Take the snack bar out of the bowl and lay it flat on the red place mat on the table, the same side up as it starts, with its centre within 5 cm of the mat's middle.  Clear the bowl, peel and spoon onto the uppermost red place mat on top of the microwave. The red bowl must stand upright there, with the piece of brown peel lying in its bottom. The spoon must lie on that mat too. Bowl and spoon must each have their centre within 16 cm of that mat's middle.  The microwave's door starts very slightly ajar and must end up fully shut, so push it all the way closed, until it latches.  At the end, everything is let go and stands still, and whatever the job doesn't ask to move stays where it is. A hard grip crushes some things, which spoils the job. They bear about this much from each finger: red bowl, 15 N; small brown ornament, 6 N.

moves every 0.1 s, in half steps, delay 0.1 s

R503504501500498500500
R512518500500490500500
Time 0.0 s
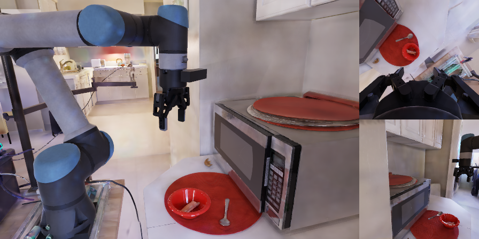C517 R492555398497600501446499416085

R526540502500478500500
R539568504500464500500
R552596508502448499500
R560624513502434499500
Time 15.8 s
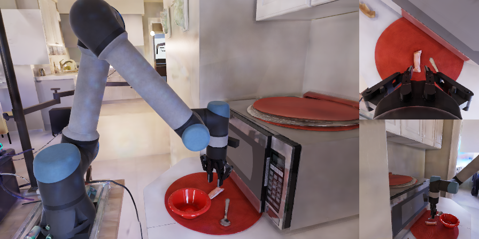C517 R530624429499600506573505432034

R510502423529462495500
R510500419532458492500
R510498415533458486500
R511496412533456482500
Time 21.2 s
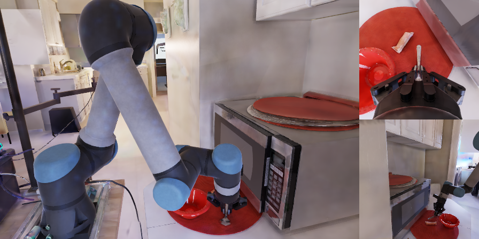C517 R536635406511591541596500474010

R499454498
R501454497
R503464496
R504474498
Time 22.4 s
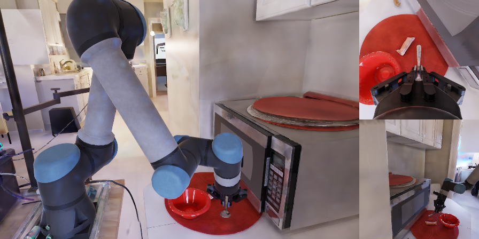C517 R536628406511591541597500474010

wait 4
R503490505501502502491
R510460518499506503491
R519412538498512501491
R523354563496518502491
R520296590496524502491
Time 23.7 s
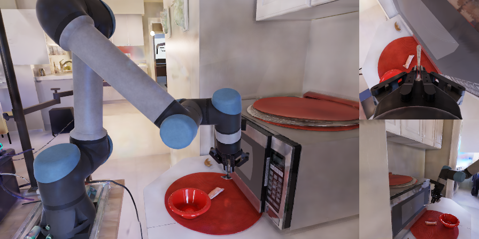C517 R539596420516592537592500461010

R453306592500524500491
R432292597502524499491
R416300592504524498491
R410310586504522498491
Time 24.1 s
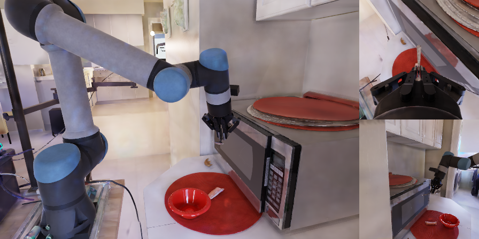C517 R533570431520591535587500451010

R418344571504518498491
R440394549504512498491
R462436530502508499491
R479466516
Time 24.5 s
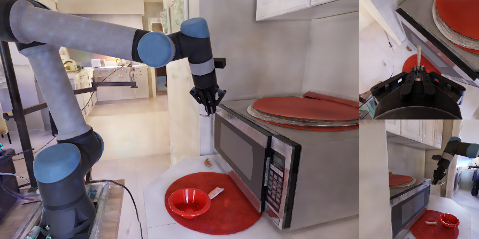C517 R524553439523591535584500445010

R489484509
R494492506
R496496505
R497498504
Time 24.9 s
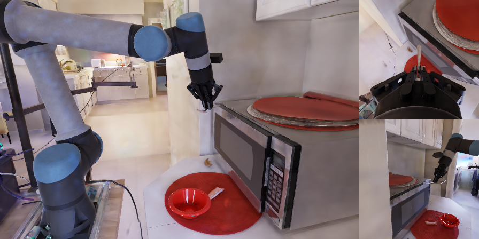C517 R523551440523591535583500444010

hold
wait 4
R510498501
R533488507500502500491
R570474516500504500491
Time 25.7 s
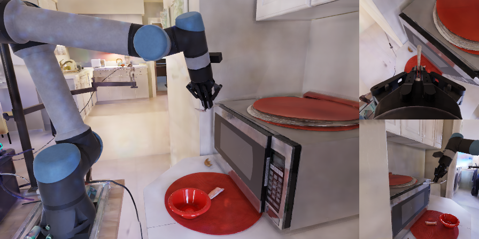C517 R523551440523591535583500444010

R615462530498508501491
R660452546498512501491
R699452566498514501491
R730458585498516501491
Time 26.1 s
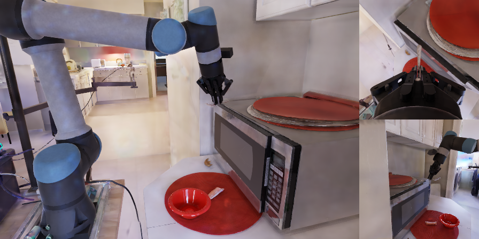C517 R537545444524591534581500441010

R749474607500518500491
R695486589500514500491
R696502602500516500491
R693520613500516500491
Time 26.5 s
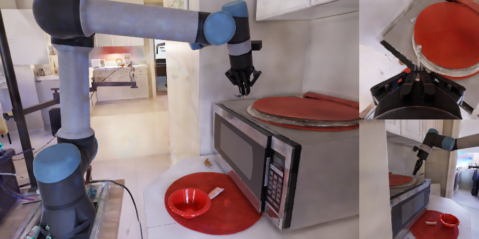C517 R564542455526591532577500436010

R696534627500518500491
R691548634502518499491
R669556633502516499491
R638558618502514499491
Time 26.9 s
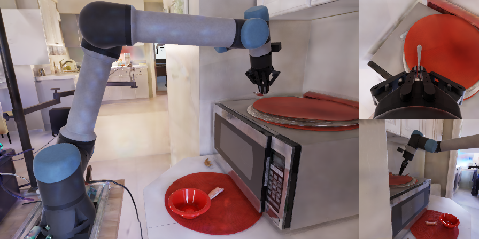C517 R587545470529591530572500431010

R600548591502510499491
R565536560502506499491
R537524534
R520516519
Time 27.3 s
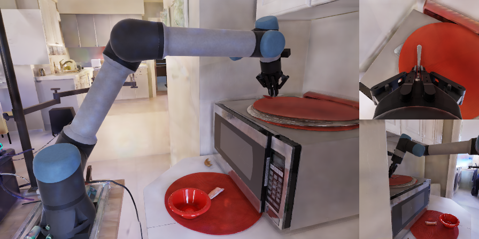C517 R598550480530591529569500428010

R509510509
R505508504
R504506503
R503504501
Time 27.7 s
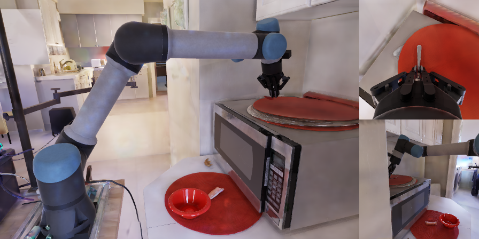C517 R599551481530591530569500428010

R503504501
hold
hold
hold
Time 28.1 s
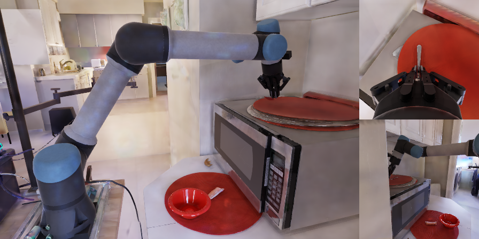C517 R600551481530591530569500428010

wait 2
R499510498
R499520498
R499528498
R499530498
R499528498
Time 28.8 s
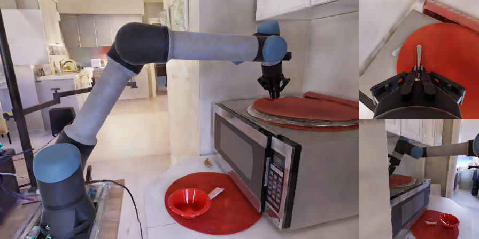C517 R600553481531590530569500428010

R499526498
R497526499
R497520499
R497516499
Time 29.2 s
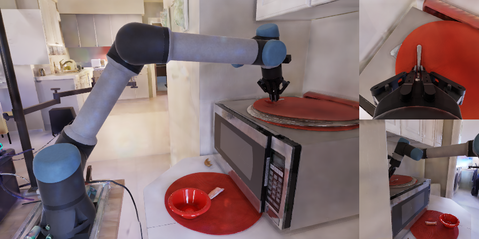C517 R600556481531590530569500428010

R497512499498500501517
R499510498498500501517
R499508498498500501517
R500506500498500501517
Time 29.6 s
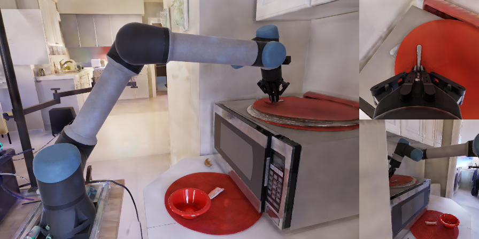C517 R600556481531591529569500428019

R498504501500500500507
hold
hold
hold
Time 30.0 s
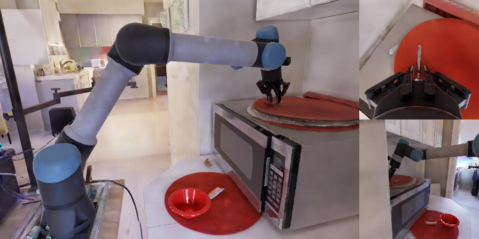C517 R599557481531591529569500428026

hold
R500496500
R500496500
R500496500
R500484500500500500540
R500472500500500500540
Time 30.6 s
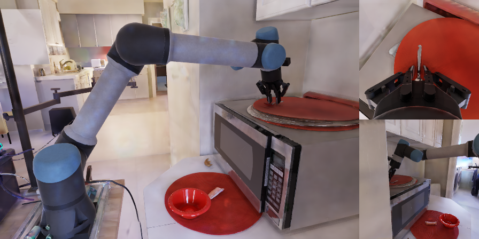C517 R599558481531591529569500428026

R500460500500500500540
R502464499500500500540
R502460499500500500529
R502456499500500500516
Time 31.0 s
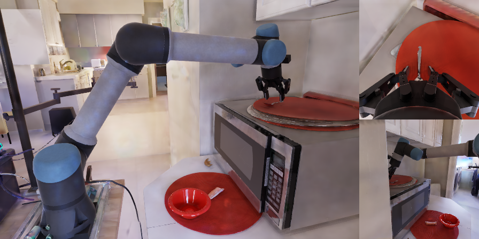C517 R599554481530591529569500428066

R501452497
R499460498
R499470498
R499480498
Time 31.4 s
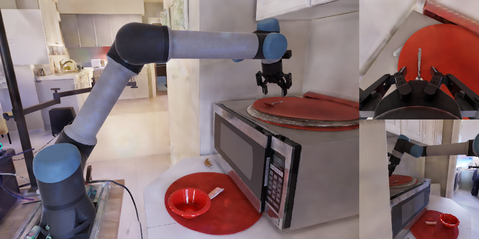C517 R599550481530591529569500428070

R501486497
R502490499
R502492499
R502496499
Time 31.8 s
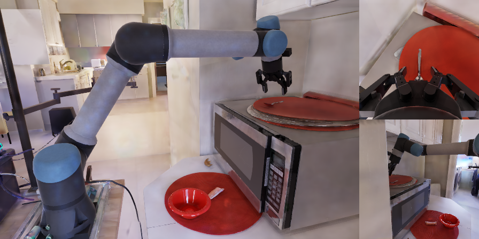C517 R599548481530591529569500428070

hold
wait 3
R498502492
R490500478500506500500
R478500455502512499500
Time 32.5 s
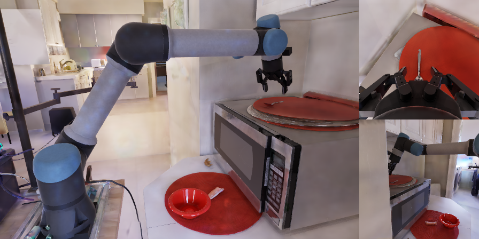C517 R599548481531591529569500428070

R460500428501518497500
R440502400501526497500
R420506375503532496500
R397514358502538495500
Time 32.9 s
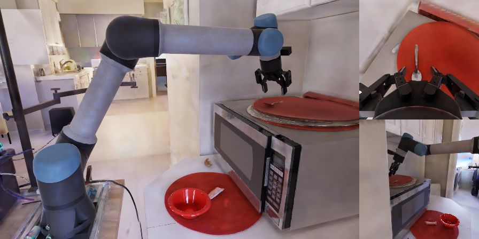C517 R594547472534590527563500422070

R375522345503542494500
R355534340503544494500
R339544340503544494500
R329556348503544494500
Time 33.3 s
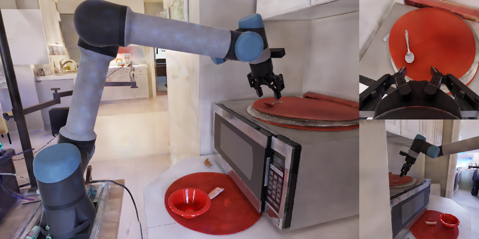C517 R580550453540589522549499413070

R327562360503542494500
R331568376503540494500
R344566396504536495500
R368560418504530495500
